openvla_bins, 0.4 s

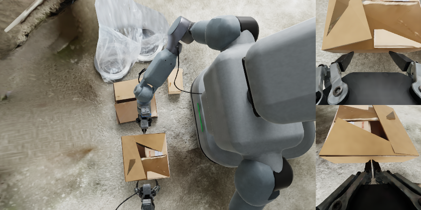R -83 167 1229, -4 78 62, -99 6 -13, 5. L -64 438 1193, -8 -43 90, 99 -9 4, 99. Camera 1333, 0 -15 -99

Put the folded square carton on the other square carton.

112 55 106 128 130 127 12 118 59 102 141 129 127 250
